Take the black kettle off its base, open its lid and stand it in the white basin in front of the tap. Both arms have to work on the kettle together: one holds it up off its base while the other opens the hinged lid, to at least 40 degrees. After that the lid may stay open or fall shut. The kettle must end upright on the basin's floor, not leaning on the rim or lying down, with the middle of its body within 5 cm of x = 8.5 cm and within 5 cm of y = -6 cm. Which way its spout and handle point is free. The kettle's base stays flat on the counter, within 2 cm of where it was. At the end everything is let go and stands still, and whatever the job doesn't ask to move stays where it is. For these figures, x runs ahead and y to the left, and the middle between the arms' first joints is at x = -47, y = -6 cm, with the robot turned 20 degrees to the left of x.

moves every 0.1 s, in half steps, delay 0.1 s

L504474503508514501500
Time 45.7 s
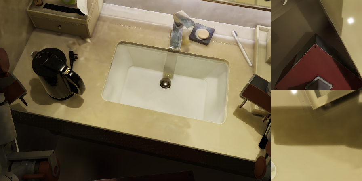C563 R603728341500600497578499438084e599712288 L389727340500600498569502573084e412702285

L513448508514530503500
L521424516514532503500
L527408519513532505500
L534406525515534505500e488466541
L541406530518532503500e492460543
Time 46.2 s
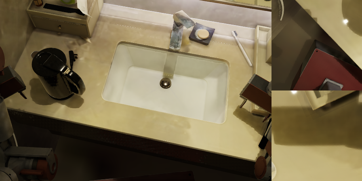C563 R603728341500600497578499438084e599712288 L394707344499599511587495549084e411697291

L545412533516532503500
L548414536516534503500
L553416541516532503500
L557418541516532503500
L561422542516534503500
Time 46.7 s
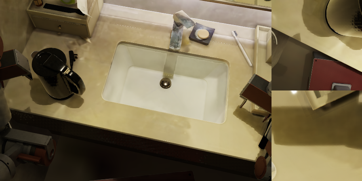C563 R603728341500600497578499438084e599712288 L407684354502596527598493520084e411685302

L561426544515532505500e499450536
L564428547515532505500e492450533
L566430547516534503500
L568430547516534503500
L569434546515532505500
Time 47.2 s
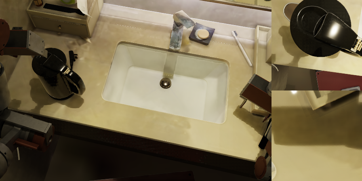C563 R603728341500600497578499438084e599712288 L424665366509592539599495488084e411673311

L560446540518532503500e474460521
L547458533516532503500e454472516
L521480516507520503500
L506496503
hold
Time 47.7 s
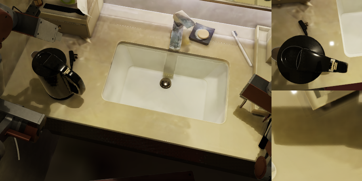C563 R603728341500600497578499438084e599712288 L434656373517587546595499467084e408666315

hold
hold
R479484502510486502491
R458468506518472503491
R434454506520468504500
R419444507522468504500
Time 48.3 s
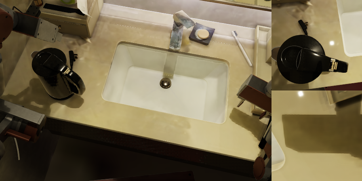C563 R596723342497600508587506451077e596711289 L434656373516587546594499467084e408666315

R417442507520468504500
R417440507520468504500
R415440508522468504500
R415442508522470504500
R413442506519470506500
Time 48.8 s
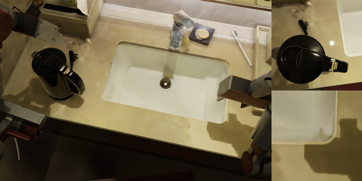C563 R573707344489596525597516482076e586707293 L434656373516587546594500467084e408666315

R413442506520468504500
R414444504520468504500
R412442504522468504500
R426452504522468504500
R440462503522468504500e504492513
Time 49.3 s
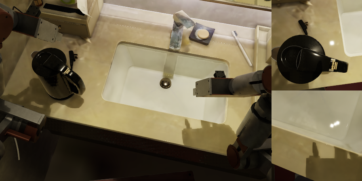C563 R550692345476590537597520515076e576702297 L434656373516587546594500467084e408666315

R469480502512482502500e514498513
R496494501
hold
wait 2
R491498504502498500500e498500500
R468492518506490499500e495496505
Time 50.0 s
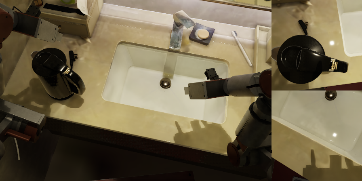C563 R546689346472587540595520525076e576701299 L434656373516587546594500467084e408666315

R437482533512482500500e492490511
R404474543520474500500e489486514
R377470546524468501500e488484518
R354470540526466501500e488480522
R336474530526464503500e485478524
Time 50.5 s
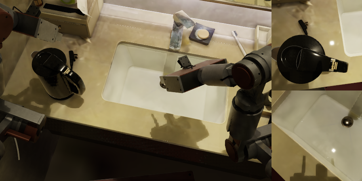C563 R519683357461579548586512550076e574698303 L434656373516587546594500467084e408666315

R326482518524462502500e485474526
R326492504522462504500e485474526
R334504493519464506500e487474524
R350512486515470505500e489474524
R368518485511474504500e487474524
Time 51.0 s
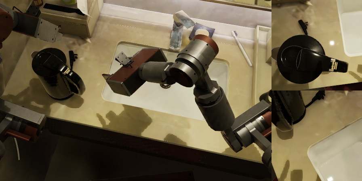C563 R473683358442568545564503577076e571692309 L434656373516587546594500467084e408666315

R391524486509478504500e490478521
R415522488507484503500e495482515
R440520493506490503500e495486513
R468512496504494501500e499492508
R490502498e498496502
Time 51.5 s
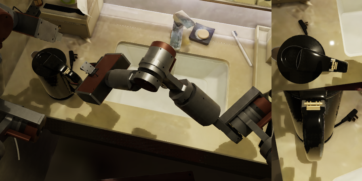C563 R453688356435564541553499585076e569687313 L434656373516587546594500467084e408666315

hold
hold
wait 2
R487512506e494500497
R463540522498500498500e479494494
R449558531497500495500e467488492
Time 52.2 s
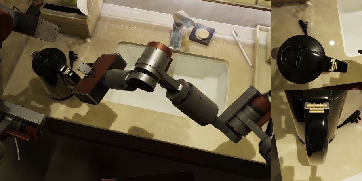C563 R449692358435564540552500585076e567686313 L434656373516587546594500467084e408666315

R461548525e473490493
R484520509e488496498
R496502501
hold
hold
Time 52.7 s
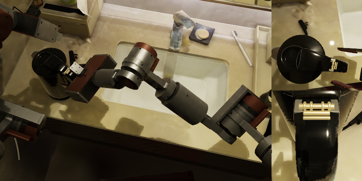C563 R444698361436566540552500585076e564685312 L434656373516587546594500467084e408666315

hold
R500500500498500500460
R500500500498500500460
R500500500500500500460
R500500500500500500460
R500500500500500500473
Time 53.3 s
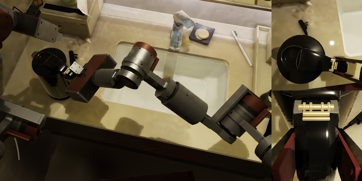C563 R444698361436566539552500585027e563685312 L434656373516587546594500467084e408666315

R500500500500500500474
R500500500500500498474
hold
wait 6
R500488500
R500476500
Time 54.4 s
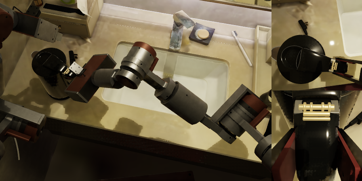C563 R444697361437566540552499585027e563684313 L434656373516587546594500467084e408666315

R502462500
R502448498
R512438500
R524436501e495486507
R516464501e494498497
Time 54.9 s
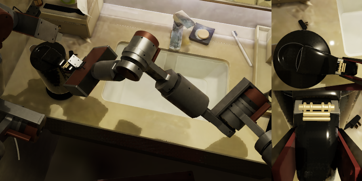C563 R448684361437567539552499585027e562680315 L434656373516587546594500467084e408666315

R504492503
hold
hold
hold
R506500501498498500490e504504499
R526504503496494499490e514510501
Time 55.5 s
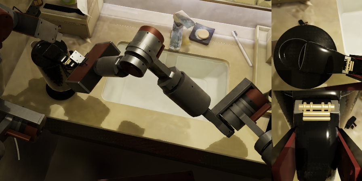C563 R448683361437567539552499586027e563680315 L434656373516587546594500467084e408666315

R554510506493488497490e528520501
R581514511491482494490e538526501
R602514509489478496490e549530499
R617512506490474498490e557534499
R626510503494470501490e562534495
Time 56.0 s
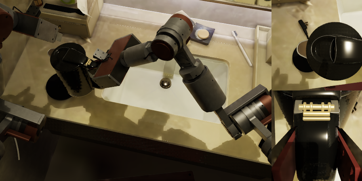C563 R471686362434572521534504594027e572686314 L434656373516587546594500467084e408666315

R630506500497468504490e564534494
R631502496501470506490e565532492
R623498493505472507490e559530489
R605500491507476507490e551524489
R579498490505484507490e540518491
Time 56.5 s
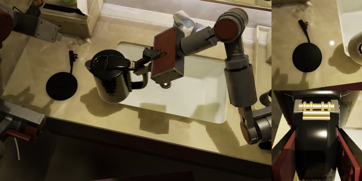C563 R503686361427568503505502600027e587693313 L434656373516587546594500467084e408666315

R548500495504492503490e523510494
R516500499e509504498
R502500498
hold
hold
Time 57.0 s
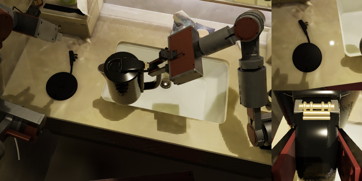C563 R509686360426567501502500600027e591695312 L434656373516587546594500467084e408666314

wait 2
L506502501500504500500e500502500
L520512504500516500500e496506497
L538524505500530498500e493514493
L554534504501544496500e490520490
L569540501501554492500e488524488
L581544493502560488500e486528485
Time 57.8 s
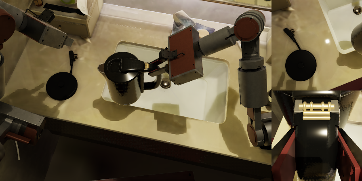C563 R509686360426567501502500600027e591695312 L446662374533586539578498438084e406670312

L590542484503564482500e483530483
L592536477506564477500e481532480
L589528470509560471500e482534478
L586518465510556467500e484534479
L576506465511548465500e486528479
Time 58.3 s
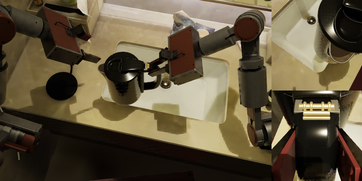C563 R509686360426567501502500600027e591695312 L470670367568572515528494404084e402678307

L563498467511540465500e486528479
L550492473510532467500e485524481
L539486479509522471500e489520484
L527486485506514477500e492516486
L514494492503508486500e495508493
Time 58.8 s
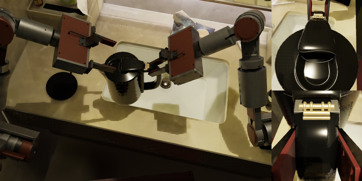C563 R509686360426567501502500600027e591695312 L483668361587549500500500400084e399684303

L505498497e498502498
hold
hold
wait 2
L512520502e508512491
L536556503499500496500e523532478
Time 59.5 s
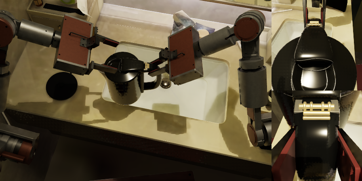C563 R509686360426567501502500600027e591695312 L485669360588547499498500400084e399686301

L543562500497500493500e528536473
L523532498e515520485
L504506499
hold
hold
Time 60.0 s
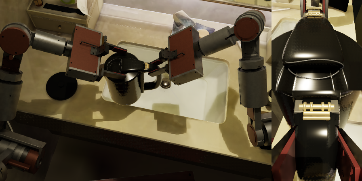C563 R510686360426567501502501600027e591695312 L490677360590544498498498400084e402690298

hold
L500502500500500500460
L500500500500500500460
L500500500500500500460
L500500500500500500472
L500500500500500500485
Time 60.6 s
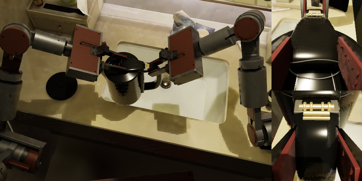C563 R509686360426567501502500600027e591695312 L490677360590544498498499400037e402690299

L500500500500500500485
L500500500500500500485
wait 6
L500496500500500508490
L502492500499500516490
L502486502501500525490
L504484501502502533490
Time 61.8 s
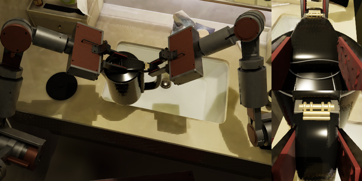C563 R510686360426567501502500600027e591695312 L490676360584554498499499400037e402684303

L506480501502502535490e490422553
L506478501501500537490e494414554
L506478503503500537490
L510482500503502539490
L512482500501502539490
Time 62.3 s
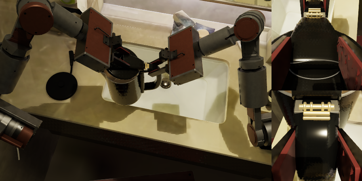C563 R510686360426567501502501600027e591695312 L492671360560580498498499400037e405663315

L512478502501500539490e536402535
L514480501503500539490e543402529
L514482501503500539490
L514482501502502535490
L516482499502502531490
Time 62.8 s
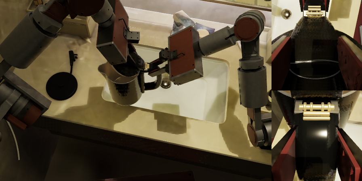C563 R509686360426567501502501600027e591695312 L496667361529596498498499400037e417641322

L509490498501500518490
L504496499
hold
hold
hold
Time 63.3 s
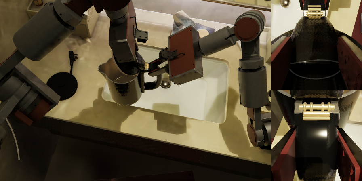C563 R510686360426567501502501600027e591695312 L497666361521598498498499400037e424634323

L498500500500500500522
L498500500500500500522
L500500500500500500510
hold
hold
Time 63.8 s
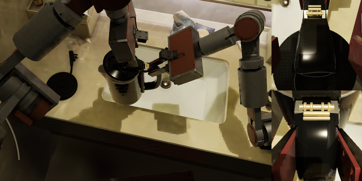C563 R509686360426567501502500600027e591695312 L497666361520598498498499400058e424634323

hold
L498490500500500498500
L496480501501500496500
L486468501500500492500
L478458500498500487500
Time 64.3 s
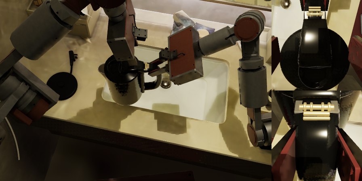C563 R509686360426567501502500600027e591695312 L496662360524597498498499400058e421633323

L471460501501500486500
L471468501501500486500
L484484501500500492500
L496496501
hold
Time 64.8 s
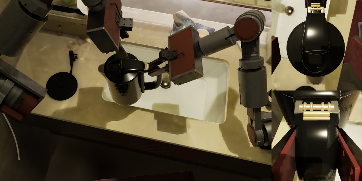C563 R509686360426567501502500600027e591696311 L491655361532595499498499400058e415634324

hold
R503500505502500502490e497504495
R512504512505502505490e491512482
R526512523506506509490e482524466
R543526532508510512490e475534448
R562546536506516511490e469540435
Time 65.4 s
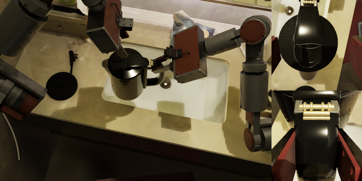C563 R515688365422562508506494600027e587700304 L491655361532595499498499400058e415634324

R585570534504522509490e467542425
R601598523501524504490e469540417
R615622507496524501490e469536417
R619636486491524496490e472530420
R614642467487522493490e476524422
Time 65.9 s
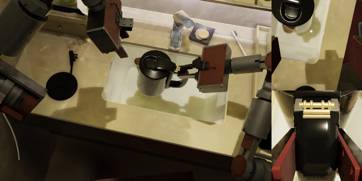C563 R543714370424560525526494596027e580709286 L491655361532595499498499400058e415634324

R600626454487518493490e482518435
R574598453487512493490e487512451
R545560468491508496490e493506472
R515522486e496502487
R501504496
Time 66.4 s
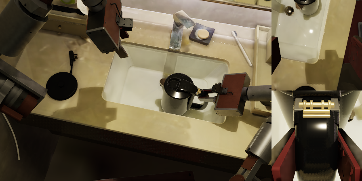C563 R560736361429565527537501593027e576713274 L491655361532595499498499400058e415634324

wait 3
R500502500
R500504500
R500506500
R500506500e527512489
R500504500e533514488
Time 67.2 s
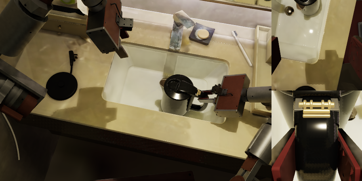C563 R559736361429565527536501593027e577713273 L491655361532595499498499400058e415634324

R502508498
R502506500
hold
R500502500e520508494
R500504500e524510490
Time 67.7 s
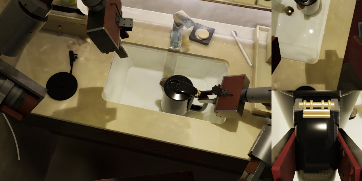C563 R559737361429565527536501593027e581715271 L491655361532595499498499400058e415634324

R502508498
R500506500
R500506500
R500506500
R500506500e522508492
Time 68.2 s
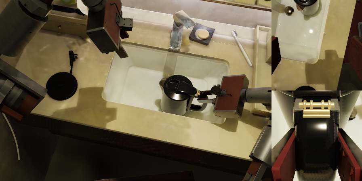C563 R560738361429565527536500593027e583716270 L491655361532595499498499400058e415634324

R500506500e524508492
R502506500
R500506500
R500506500
R500506498
